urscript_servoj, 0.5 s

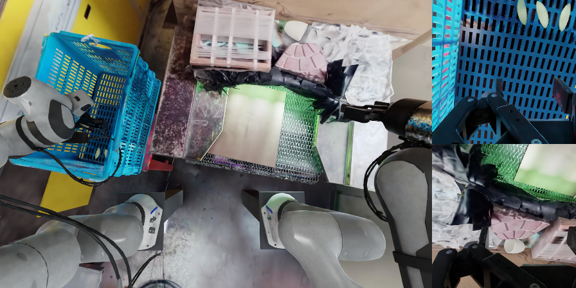R joints -5 -66 -15 -163 -4 126 -17, 334 -394 382, 49 6 -87, -8 100 2, 88. L joints 3 0 23 -155 4 150 26, 346 473 74, -9 0 -100, 5 100 -1, 59. Camera 163 -5 867, 15 -2 -99, -1 -100 2
servoj([-0.0885, -1.1485, -0.2638, -2.8497, -0.0649, 2.2015, -0.2976]) # right
rq_move(0) # right
servoj([0.0459, -0.0019, 0.4029, -2.7109, 0.0724, 2.6207, 0.4486]) # left
rq_move(84) # left

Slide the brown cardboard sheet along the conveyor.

servoj([-0.0523, -1.2223, -0.7725, -2.8056, -0.1604, 2.0969, -0.8884]) # right
servoj([0.0329, -0.5520, 0.4694, -2.8128, -0.0897, 2.3675, 0.7439]) # left
rq_move(74) # left
